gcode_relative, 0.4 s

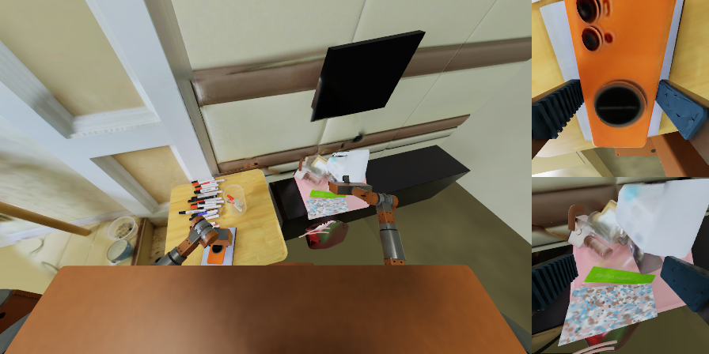R 596 -395 138, 73 -1 -68, -2 -100 -1, 88. L 311 219 50, 6 -1 -100, -5 -100 1, 74. Base. Camera 59 2 883, 62 -1 -79, 0 -100 1

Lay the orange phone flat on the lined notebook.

T2 G91 G1 X-4.2 Y0.5 Z-20.0 A0.2 B0.5 C0.0 S33.4
